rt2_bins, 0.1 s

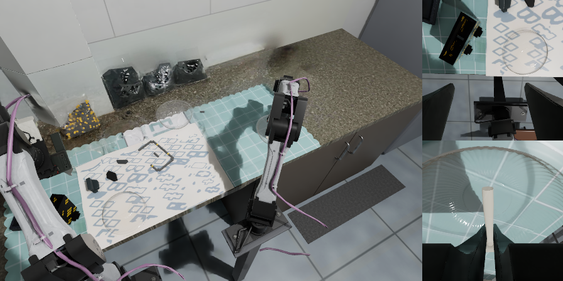R 300 -502 42, 0 -10 -100, -90 -44 4, 8. L 277 279 305, 47 2 -88, 3 -100 0, 87. Camera -218 61 901, 55 -28 -79, -45 -89 0

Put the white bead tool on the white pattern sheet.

0 125 137 140 129 129 128 255 128 128 128 128 128 128 0
